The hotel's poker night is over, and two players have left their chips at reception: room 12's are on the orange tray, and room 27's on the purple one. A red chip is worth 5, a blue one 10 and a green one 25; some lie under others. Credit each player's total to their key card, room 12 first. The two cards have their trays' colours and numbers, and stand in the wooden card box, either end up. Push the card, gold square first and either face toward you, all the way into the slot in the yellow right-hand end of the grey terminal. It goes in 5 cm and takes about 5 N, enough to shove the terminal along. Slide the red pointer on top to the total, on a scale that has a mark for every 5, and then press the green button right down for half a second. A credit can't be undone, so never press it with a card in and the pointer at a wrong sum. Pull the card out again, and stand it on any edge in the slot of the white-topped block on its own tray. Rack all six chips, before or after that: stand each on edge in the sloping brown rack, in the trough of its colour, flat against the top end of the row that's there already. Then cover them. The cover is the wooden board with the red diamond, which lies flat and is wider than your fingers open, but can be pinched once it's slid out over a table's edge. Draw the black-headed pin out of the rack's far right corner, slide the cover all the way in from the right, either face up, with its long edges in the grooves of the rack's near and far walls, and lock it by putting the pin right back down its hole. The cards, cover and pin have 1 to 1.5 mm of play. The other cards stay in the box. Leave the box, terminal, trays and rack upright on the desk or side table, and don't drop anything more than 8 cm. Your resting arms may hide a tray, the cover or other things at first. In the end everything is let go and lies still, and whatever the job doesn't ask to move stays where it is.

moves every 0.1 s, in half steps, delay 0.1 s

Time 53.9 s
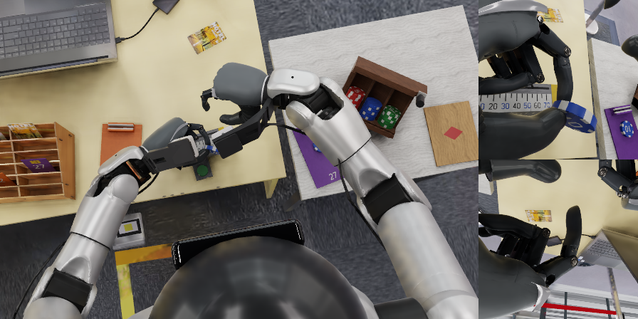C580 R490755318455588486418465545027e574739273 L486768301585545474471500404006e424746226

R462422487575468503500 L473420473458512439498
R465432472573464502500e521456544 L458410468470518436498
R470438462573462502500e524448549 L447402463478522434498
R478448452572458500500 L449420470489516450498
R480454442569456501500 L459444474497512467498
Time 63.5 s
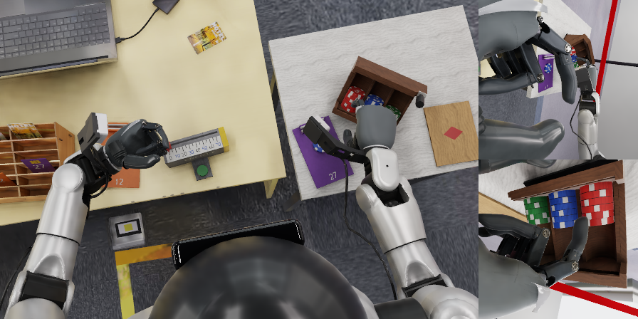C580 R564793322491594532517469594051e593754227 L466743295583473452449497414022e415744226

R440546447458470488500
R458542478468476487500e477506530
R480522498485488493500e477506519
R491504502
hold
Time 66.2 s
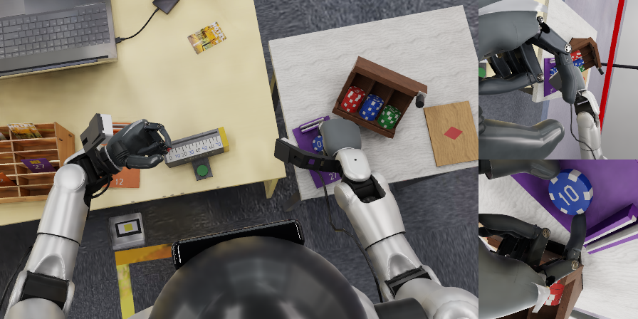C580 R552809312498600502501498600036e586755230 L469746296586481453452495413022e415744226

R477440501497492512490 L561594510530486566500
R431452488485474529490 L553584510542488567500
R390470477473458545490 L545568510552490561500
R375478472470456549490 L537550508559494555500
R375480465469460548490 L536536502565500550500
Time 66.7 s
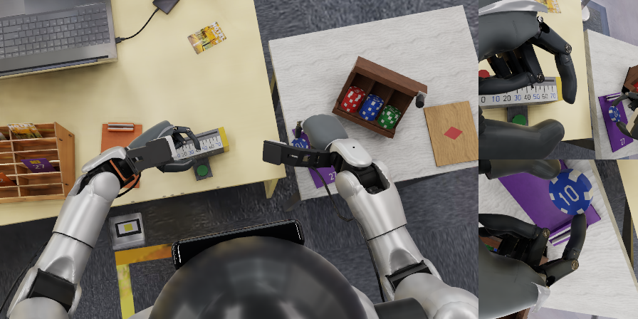C580 R536800308475596485478510597036e585755234 L481768299583547470464504407022e417744227

R376474459464460549490 L537518498570506543500
R378466458460460548490 L539506492572512537500
R392444469458464550490 L533496489558512525500
R404426478457468554490 L527492488544512516500
R440426494468478542490 L516496493521506507500
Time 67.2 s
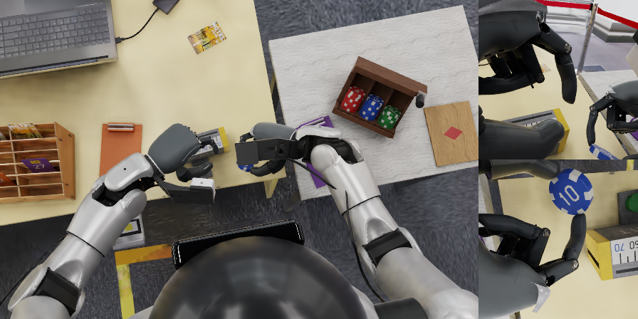C580 R506790298449563441439523576036e575753248 L489772297560580504451541423022e418744227

R469434503477484530490 L506496499
R488462506490494516490
R495488505
hold
hold
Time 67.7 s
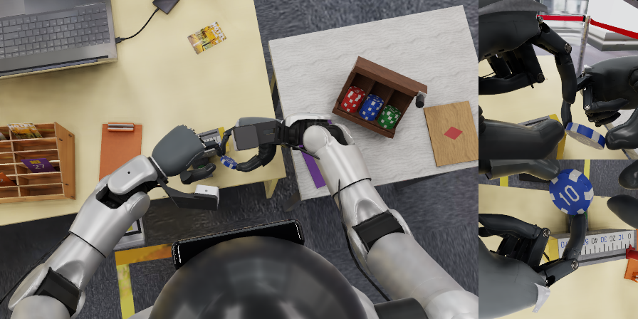C580 R500780297446544429429521567036e570750255 L490772296559580507449544426022e419744227

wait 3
L510516500
L518534502498498502500
L527538500
L529532500
L518518500500502500477
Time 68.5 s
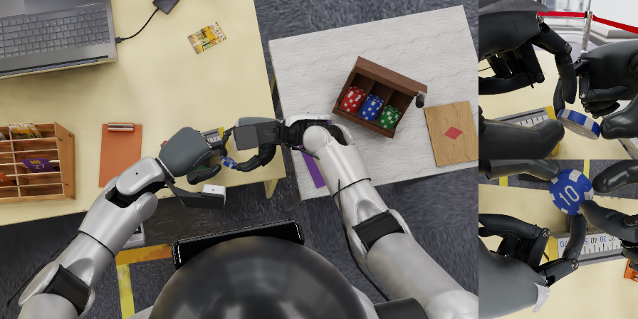C580 R500780297445544429429520567036e570750255 L494777297559581507450543425022e423745228

L508504500500502500477
L502500500502500500494
hold
hold
hold
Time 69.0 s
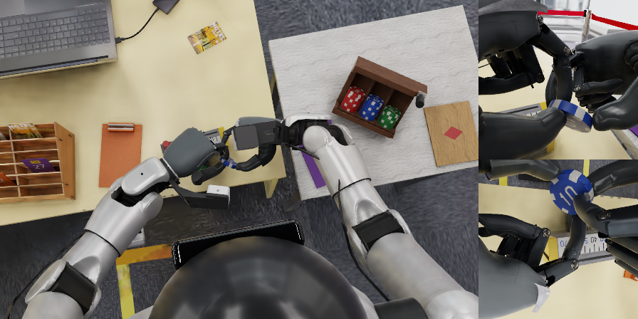C580 R500780297445544429429520568035e570750255 L495779297558581507450543425006e426745229

hold
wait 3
R500500500500498500518
R500500500500498500518
R500500498500500500512
hold
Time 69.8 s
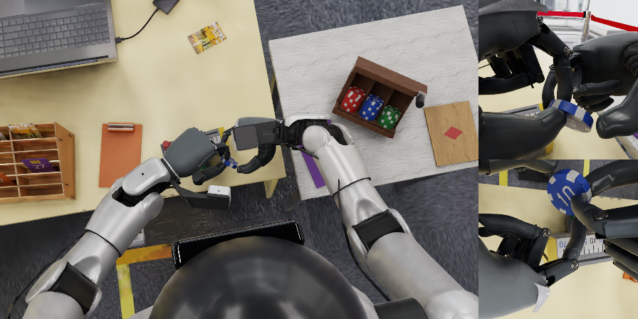C580 R500780297446544429429520567044e570750255 L496779297559581507450543425006e426745229

hold
hold
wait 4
R508492512 L487494511482498496498
R515486524 L477490521467496490498
R512470548524498495479 L464464531449500482498
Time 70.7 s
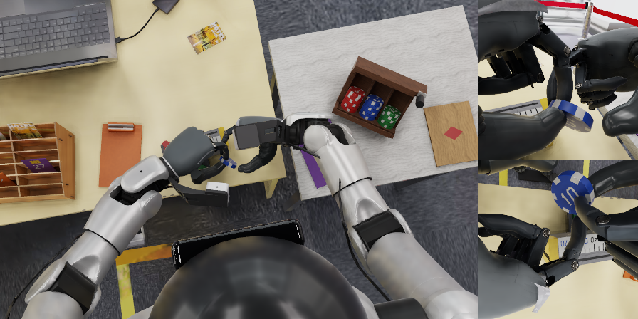C580 R501779298445544429429520567045e571749256 L494779298560580501452537421006e425744230

R504456564545494490479 L460448530434504475498
R484436568569486487490 L461414526436512467498
R474430562583482486500 L466398513439518463498
R467422548586476491500 L467380501449526462498
R467422538586474491500 L465370492456530459498
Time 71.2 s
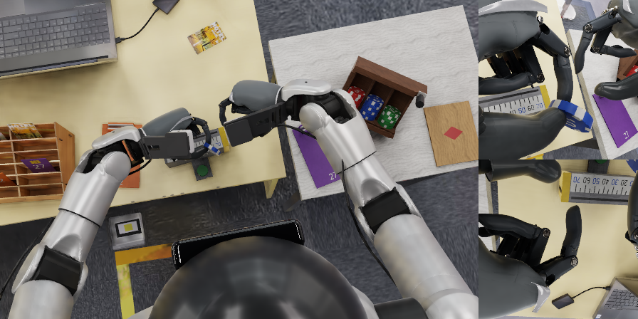C580 R498766313457579457423492563026e574743267 L486760302576547454447502415006e421739237

R466420525586472493500e523460552 L469392493472524469498
R464418512583468496500e527456553 L477422493484520478498
R470424497581464496500 L489460495492510488498
R471426483581462496500 L495486503
R475436468579458495500
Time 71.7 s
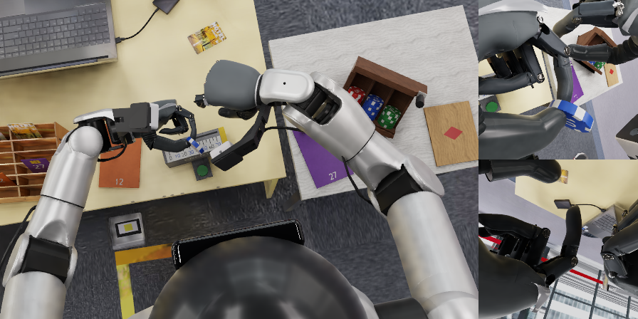C580 R490746317464592514410462521026e578734279 L480741300573519435434499425006e418735242

R477444456577452497500e529444545
R486458444573448496500e533438544
R490468426572444492500
R507484426568444489500
R514492421564440488500
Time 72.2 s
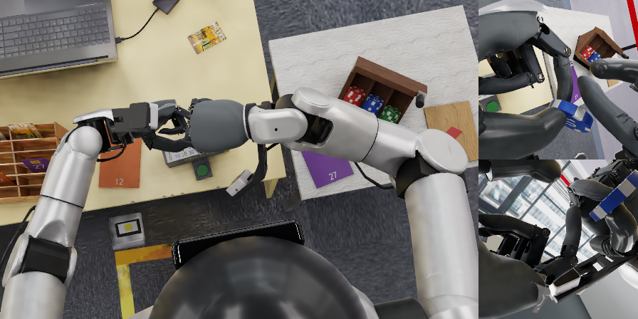C580 R486735304451570552414473456026e584722287 L480741300573519435434498425006e418735242

R520502439549452491500e527442527
R519506453535464492500e523440526
R515506481520482494500
R506502493507494497500 Le491494504
Le491494504
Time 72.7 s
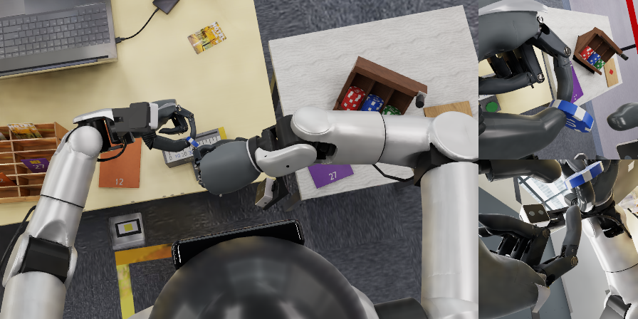C580 R489735292438556555432497426026e588712292 L480740300573519435434499425006e418735242

L496502501
hold
hold
hold
hold
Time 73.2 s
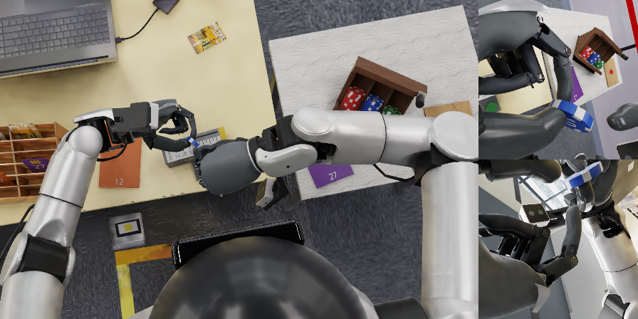C580 R489735292438556555433498426026e588712292 L480740300573519435434499425006e417734243

hold
R489508512498498502500
R478514524496496501500
R474520525e471486510
R473522520e471484510
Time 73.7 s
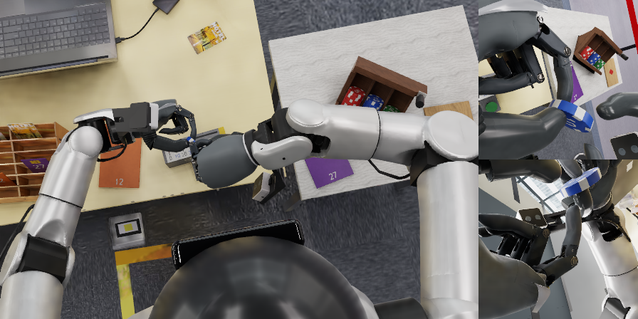C580 R487737295437556553434496425026e586712292 L480741300573519435434499425006e417734242

R485512513502498500474
R493502503500498502474
hold
hold
hold
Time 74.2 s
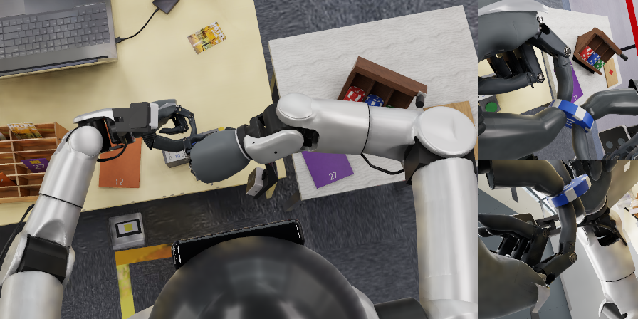C580 R484739297436556553434496425006e583711293 L480740300573519435434499425006e417734243

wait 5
L500500500500500500524
L500500500500500500524
L500500500500500500515
hold
hold
hold
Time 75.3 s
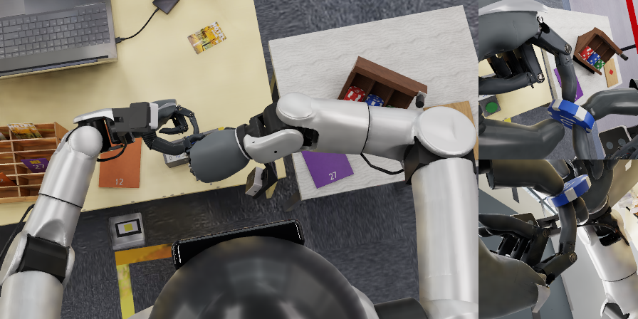C580 R484739297436556552434495425006e583711293 L480740300573519435434499425021e416734243

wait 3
L480494518
L461488536
R498486500491506512497 L471488530
R496472499480512524497 L491490514
R504454509466524541497
R510446521457534554497
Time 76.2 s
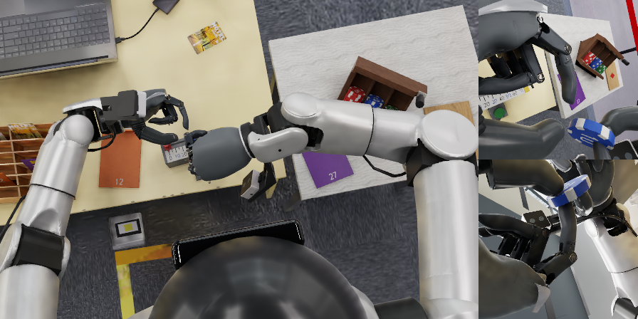C580 R484734298432553551431480430006e586714291 L475739304573519435434499425021e416730247

R528458539455540555497
R542468551455544553497
R561490567454550547497e546564441
R573504576455552545497e541560438
R589530580456556541497
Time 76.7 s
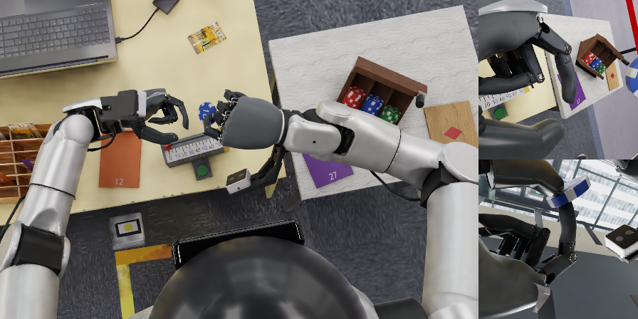C580 R493725310431541560436427476006e597727280 L475739304573519435434499425021e416730247

R600546582459558536497
R606562573461556528497
R608568566464554525497
R611576554467552519497
R610582548470552516497e510540428
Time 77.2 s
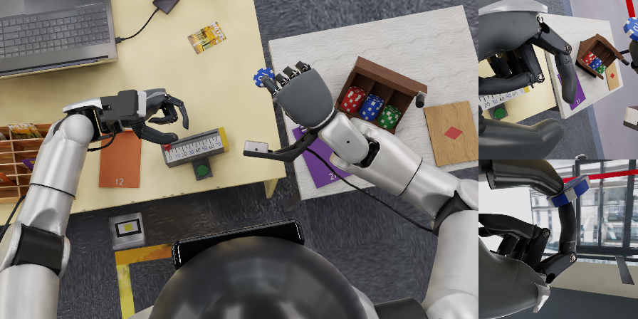C580 R518737329453547575462413531006e606737266 L475739304573519435434499425021e416730247

R611586536471550512497e501544422
R613590526470550514497
R613590516471548510497
R611590509473548508497
R611590499474546506497e485530433
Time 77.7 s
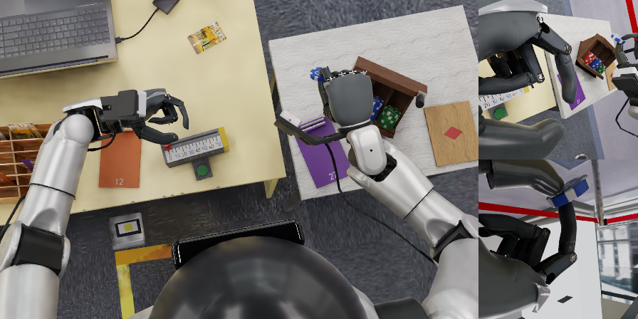C580 R547759337481562576493422562006e607744250 L475739304573519435434499425021e416730247

R610592492474546506497e473534428 Le491494502
R612598478472548508497 Le491494502
R609594473472548506497 L493500503
R584574474479536503497
R561554477485526503497e466518459
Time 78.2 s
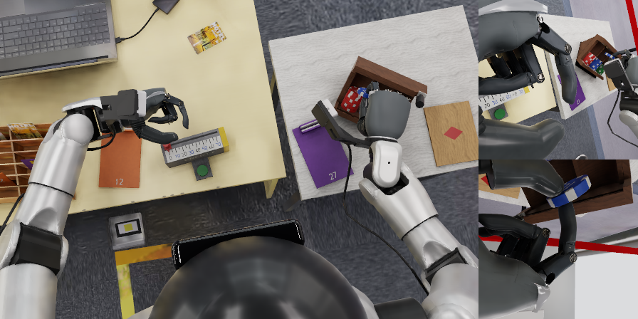C580 R574781334506578563525438574006e604749238 L475739305573519435434499425022e415729247

R530528486491514502497e468516470
R510514492495508503497
hold
hold
hold
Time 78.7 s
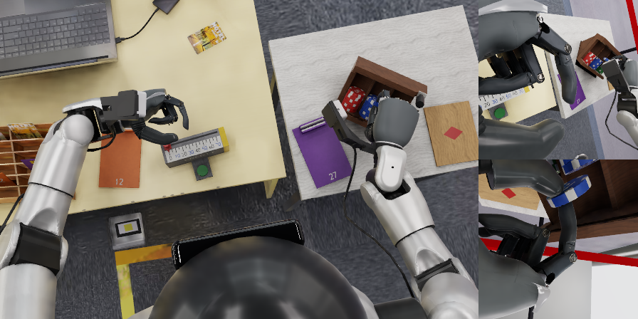C580 R579786332510581558533443575006e600752233 L475739304573519435434499425022e415729247

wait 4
R505516507501500496497
R507532516503500495497
R504530517
R501524515e457510509
R499510512500498502514e458512497
R501502506499502504514
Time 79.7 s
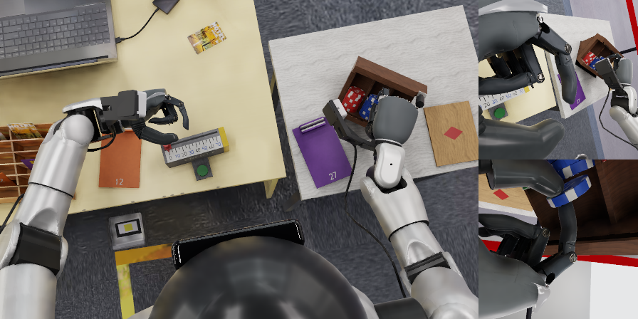C580 R581792335512580559531441574006e595753236 L475739304573519435434499425022e415729247

R503496505502502500509
R500498502
hold
hold
hold
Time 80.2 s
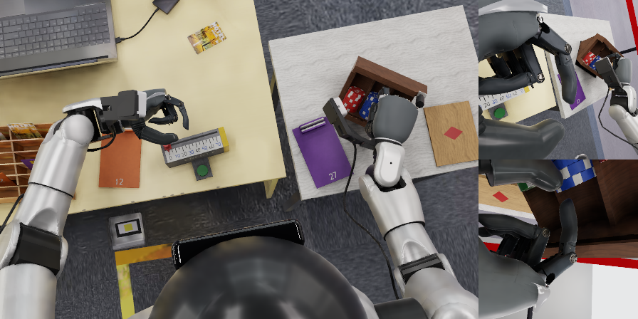C580 R581792335512580559532441574012e593753235 L475739304573519435434499425022e415729247

hold
R497486495
R493476486
R492448488504486491519
R492424492510474482519e528494467
R480412499515454469511e551486483
R470418504517442461500
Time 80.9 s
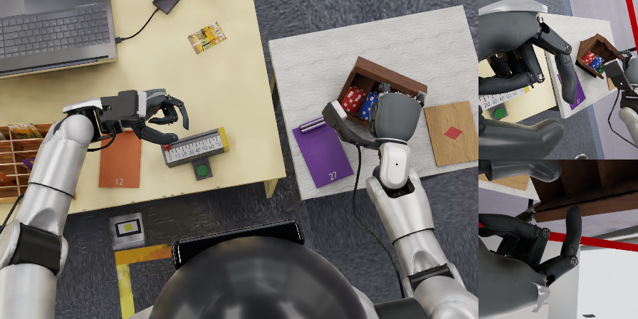C580 R579779334510575565516434574028e598752232 L475739304573519435434499425022e415729247

R466438496513436452500
R464458486508438448500
R478486479500440445500e594438536
R496502474495442441500e593428544
R531518474488448434500
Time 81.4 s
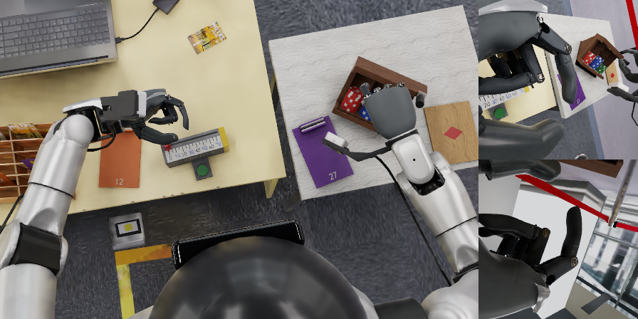C580 R571769331503568573449438560029e618741237 L475739304573519435434499425022e415729247

R557526476487456431500
R596526483485466431500
R623520489483474432500e566398534
R612510497485486447500e551410528
R588500500490494463500
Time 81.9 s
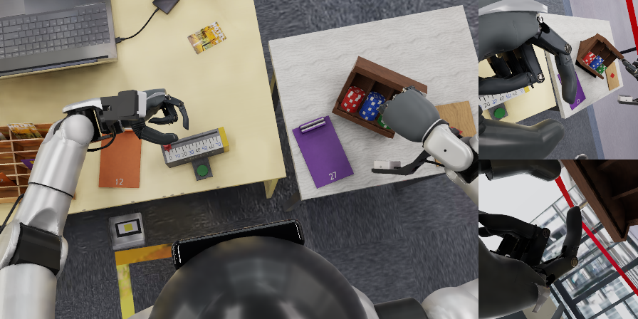C580 R591774327520572567409488541029e635722244 L475739304573519435434499425022e415729247

R544500498494498482500
R517502498497500493500
R501502496
hold
hold
R500504498
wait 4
R506512512
R513524525
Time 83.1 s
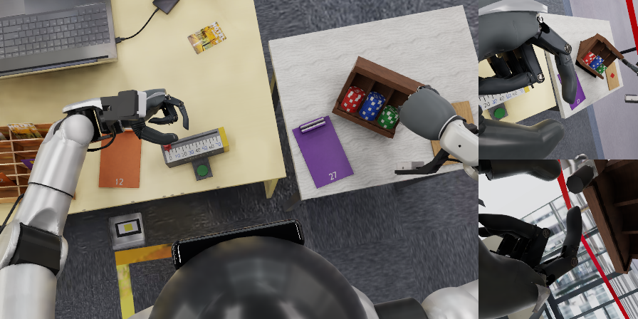C580 R600775327528571565408500539029e638715246 L475739304573519435434499425022e415729247

R510524529
R506520526e486508526
R503510515500500502469e494498519
R502500509500500500469
R501496504502500500488
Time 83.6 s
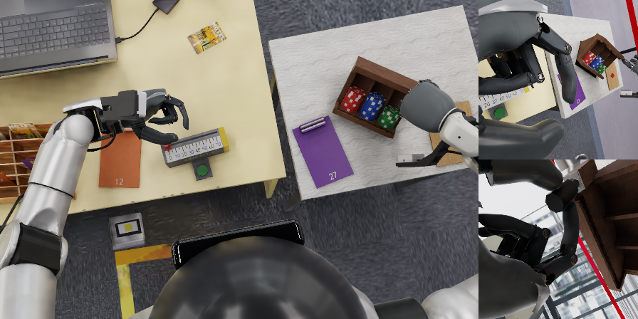C580 R602780331528572564408501539015e635719250 L475739304573519435434499425022e415729247

R502496502502500500488
R502496502502500500488
R500496502
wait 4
R497490495 L513520499506498512500
R494484488 L527540498510494521500
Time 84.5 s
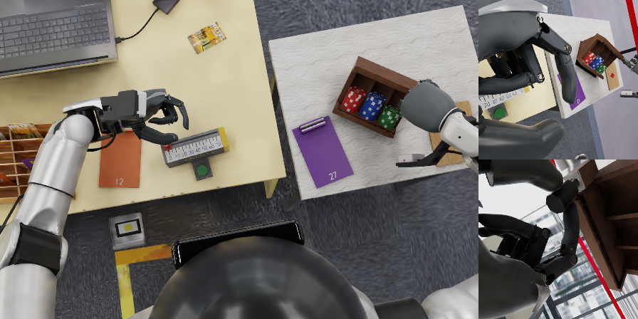C580 R602779331528571564408500539015e635718250 L476740304573521435434498425022e415730246

R491472477 L546566498519486535500
R487466468 L560586497526480547500
R463472463496496509490e520460494 L564578496533476546500
R440486458492494517490e510476500 L562566498536472541500
R405498456489492530490 L548538497529476527500
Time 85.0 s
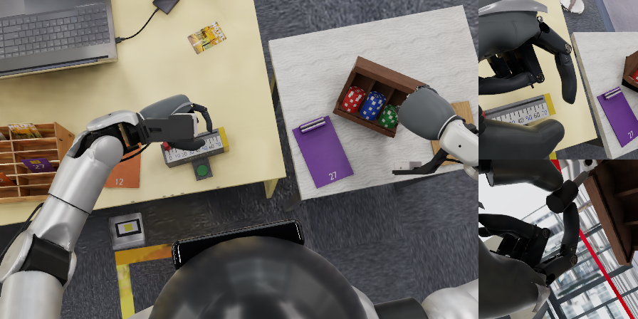C580 R596772325524573564408496539015e639712248 L487756306568561459451496413022e417735242

R379506454486492542490 L536518496521482515500
R366512451485490548490 L519508498511490507500
R366510451483490547490 L512504494
R365506453481492547490 L505502497
R363502452481490547490 L503502497
